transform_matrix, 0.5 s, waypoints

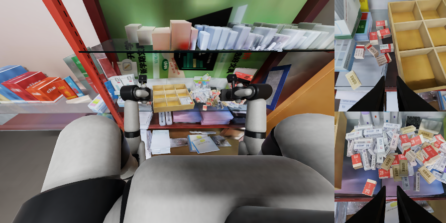R 548 -287 146, 76 0 -65, 0 -100 1, 15. L 549 191 144, 77 0 -64, 0 -100 0, 15. Base. Camera 63 60 512, 69 0 -72, 0 -100 0
right matrix: 0.646 -0.002 0.764 0.548 0.003 -1.000 -0.005 -0.287 0.764 0.005 -0.646 0.146; gripper: 0.015
left matrix: 0.641 -0.002 0.768 0.549 -0.001 -1.000 -0.001 0.191 0.768 0.000 -0.641 0.144; gripper: 0.015
base: 0.000 0.000 0.000

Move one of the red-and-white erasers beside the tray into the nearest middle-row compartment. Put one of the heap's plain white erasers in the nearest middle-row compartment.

right matrix: 0.646 -0.002 0.763 0.548 0.003 -1.000 -0.005 -0.287 0.763 0.005 -0.646 0.146; gripper: 0.016
left matrix: 0.641 -0.002 0.768 0.549 -0.001 -1.000 -0.002 0.191 0.768 0.000 -0.641 0.144; gripper: 0.016
base: 0.021 0.000 0.000
